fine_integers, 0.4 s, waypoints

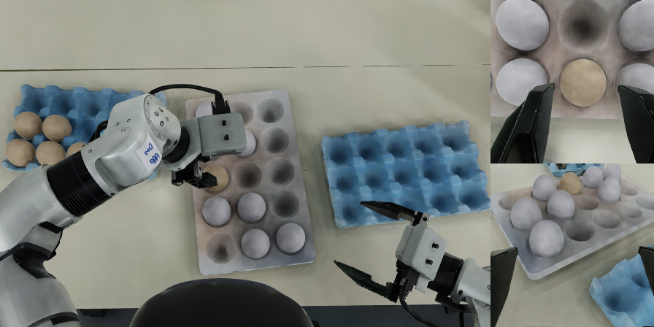R 199 -149 96, 45 85 -28, 89 -45 9, 82. L 298 50 80, 4 -40 -91, -99 -13 1, 42. Camera 65 -3 725, 35 0 -94, 1 -100 0
19897,-14890,9599,-17809,-11866,-14188,8180,29774,4958,8018,21210,-18646,4364,4152

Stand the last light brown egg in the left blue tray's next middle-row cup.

19914,-14905,9602,-17818,-11859,-14197,8180,29567,4903,4697,21231,-18622,4408,4105
